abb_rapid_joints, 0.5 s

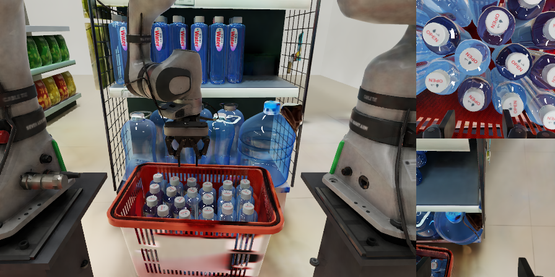R joints -1 -64 -9 -163 -6 128 -7, 353 -379 826, 48 0 -88, 3 -100 1, 89. L joints -41 41 1 -139 2 179 136, 335 41 325, 0 1 -100, -2 100 1, 54. Camera -424 -1 735, 92 -3 -39, -3 -100 1
T_ROB_R: MoveAbsJ [-0.8,-63.6,-8.6,-163.1,-5.5,127.9,-6.8], vmax, fine, tool0;
T_ROB_R: g_MoveTo 89.2;
T_ROB_L: MoveAbsJ [-41.5,40.6,0.7,-138.7,1.5,179.1,136.1], vmax, fine, tool0;
T_ROB_L: g_MoveTo 53.6;

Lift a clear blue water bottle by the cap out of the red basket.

T_ROB_L: MoveAbsJ [-40.4,40.6,0.0,-137.8,2.6,178.8,136.5], vmax, fine, tool0;
T_ROB_L: g_MoveTo 52.8;
